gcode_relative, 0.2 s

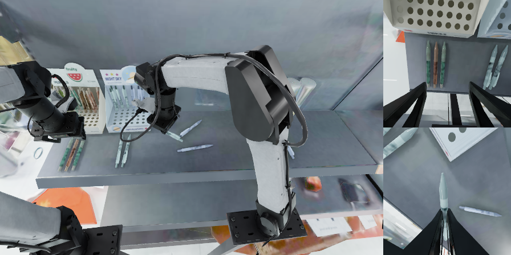R 313 23 69, 6 8 -100, 83 -56 0, 9. L 281 307 97, 17 2 -99, 6 -100 -1, 69. Camera -84 -1 565, 62 -11 -77, -11 -99 5

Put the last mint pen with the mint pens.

T1 G91 G1 X-7.8 Y47.6 Z1.5 A1.1 B2.5 C-18.4 S0.0
T2 G91 G1 X-11.0 Y47.4 Z-1.5 A-0.1 B1.3 C0.4 S70.2
